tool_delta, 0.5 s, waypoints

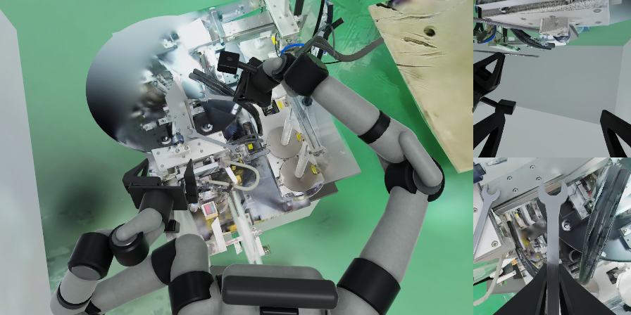R -7 770 481, -57 82 5, 14 4 99, 10. L -148 709 285, 7 37 93, -100 7 5, 89. Camera 1284, -1 92 39, 100 1 0

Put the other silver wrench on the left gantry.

R576486553507500489490
